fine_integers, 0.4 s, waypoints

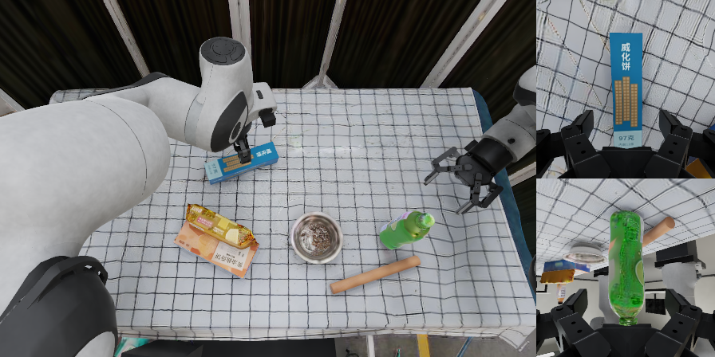R 495 -379 158, -66 61 -43, -68 -73 0, 85. L 578 110 135, 0 0 -100, -89 -45 0, 72. Camera 223 2 852, 36 3 -93, 12 -99 1
49491,-37879,15755,-22121,8672,13889,8487,57750,11026,13460,-26730,16487,-29,7203

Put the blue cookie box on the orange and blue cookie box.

49480,-37885,15769,-22122,8680,13880,8491,57632,11081,4979,-26739,16483,-35,7204
